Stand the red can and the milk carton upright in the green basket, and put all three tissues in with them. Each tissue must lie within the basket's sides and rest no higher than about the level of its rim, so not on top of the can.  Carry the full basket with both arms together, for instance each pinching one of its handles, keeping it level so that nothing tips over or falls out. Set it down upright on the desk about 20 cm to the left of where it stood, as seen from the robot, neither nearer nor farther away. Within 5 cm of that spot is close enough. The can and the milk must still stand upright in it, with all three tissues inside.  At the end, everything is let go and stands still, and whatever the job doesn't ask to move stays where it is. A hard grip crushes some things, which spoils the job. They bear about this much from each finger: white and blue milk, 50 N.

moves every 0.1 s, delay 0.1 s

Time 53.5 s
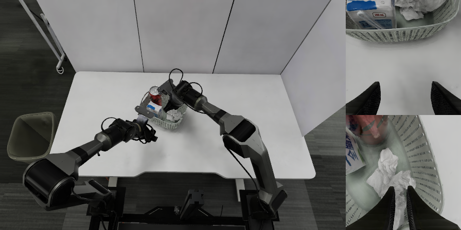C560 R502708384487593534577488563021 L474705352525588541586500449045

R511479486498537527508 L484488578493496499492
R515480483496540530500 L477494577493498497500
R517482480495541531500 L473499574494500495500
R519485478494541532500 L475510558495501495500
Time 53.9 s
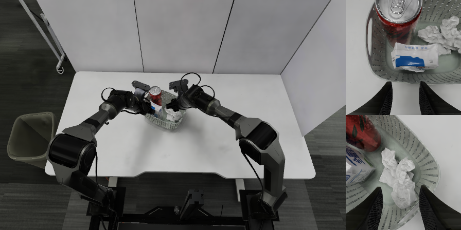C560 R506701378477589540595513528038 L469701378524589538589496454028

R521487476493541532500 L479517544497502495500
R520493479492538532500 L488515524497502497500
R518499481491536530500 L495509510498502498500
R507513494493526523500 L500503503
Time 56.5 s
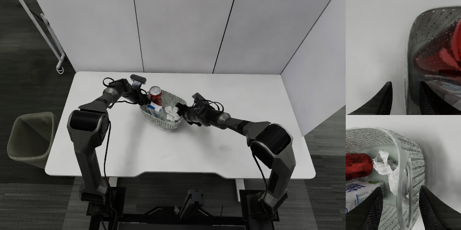C560 R510714374464579550573557463038 L465718396529590532588488453028

R498495504 L503498503
R498495504 L503498503
R498495504 L503498503
R499497503 L502499502
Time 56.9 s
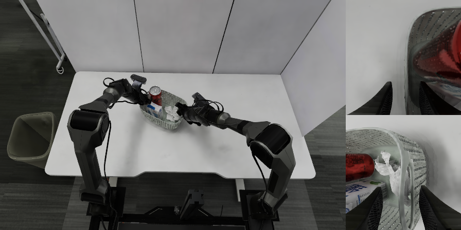C560 R509713375463578551572558463038 L465718396529590533588488453028

hold
hold
hold
hold
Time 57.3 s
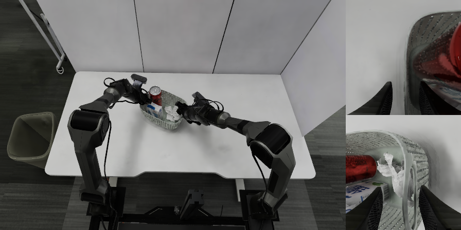C560 R509713376463578551572559463038 L466717397529589534588489453028

R500500500500500500494 L500500499500499500494
R500500500500500500494 L500500499500499500494
R500500500500500500489 L500500499500499500489
R499499499500500500489 L499500499500500500489
R499498499501500500489 L499500499499500500490
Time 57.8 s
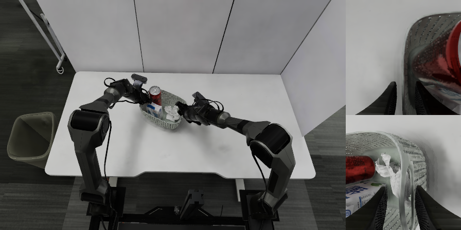C560 R510713376464578551572558462027 L466717397529589534588489453016

R498498499501500501489 L499500499499500500493
R498497500501500501489 L500500498499500500495
R497496501501499501491 L502500498499500500495
R496495501501499502493 L503500498
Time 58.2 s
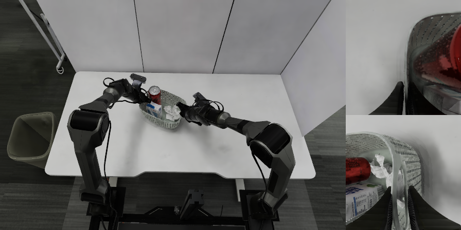C560 R511714376465579551573557461014 L465717397529589535588489454003

R496496501501500502495 L503500498
R497496501501501502495 L503500498
R497489501501501502504 L503492498500502500504
R497482501 L503484499
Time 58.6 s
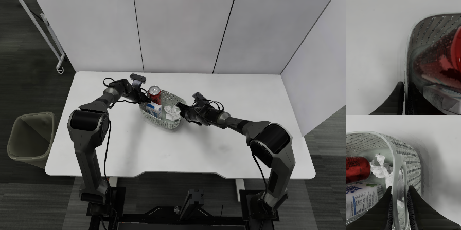C560 R511714376465579551574556463013 L465717397529589535589489455003

R497479501 L502481500
R497476502501500503500 L502479500501501499500
R496477504503500503500 L502480502
R496479506504500504500 L502481504504500499500
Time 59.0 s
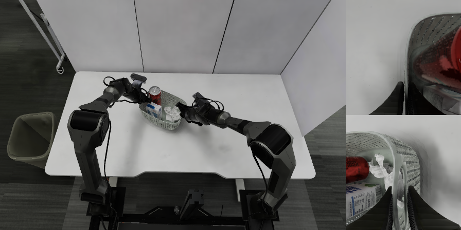C560 R511713374466581548574554460013 L465717396528590532588489454003

R496481507504500504500 L501482505504500499500
R496482508504500504500 L501483505504500499500
R496482507504500504500 L501483505504500499500
R495482507505500504500 L501483505504500499500
